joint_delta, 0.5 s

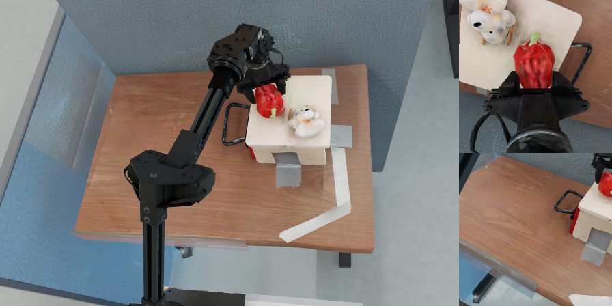R joints -12 40 -36 0 85 -35, 438 -96 127, -3 -1 -100, -38 92 0, 44. Camera 22 -249 770, 39 27 -88, 19 -96 -21

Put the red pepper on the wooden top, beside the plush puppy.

R499498514497477501456
